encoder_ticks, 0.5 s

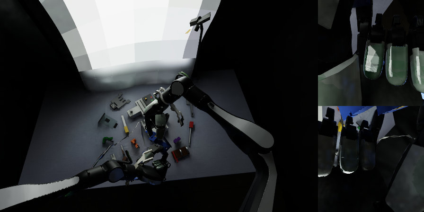R joints 4 -88 91 -154 71 136, 355 1 250, -75 66 -7, -45 -43 78, 53, tips 50 115 67, 57 40 74, 21 75 0, 32 74 -16, 44 72 -32. L joints 29 -54 32 154 -28 61, 299 -29 184, 83 -41 -38, -55 -49 -68, 24, tips 37 -97 67, 39 -51 74, 15 -76 5, 30 -74 -7, 46 -73 -20. Camera 135 9 953, 45 -5 -89, -11 -99 0
2096,1050,3087,299,2853,3600,53,50,115,67,57,40,74,21,75,0,32,74,-16,44,72,-32,2383,1435,2409,3800,1727,2741,24,37,-97,67,39,-51,74,15,-76,5,30,-74,-7,46,-73,-20

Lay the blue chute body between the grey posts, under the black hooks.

2116,1012,3169,309,2884,3564,60,50,115,67,57,40,74,21,75,0,32,74,-16,44,72,-32,2383,1435,2409,3800,1728,2742,0,37,-97,67,39,-51,74,16,-76,5,30,-74,-7,46,-73,-20
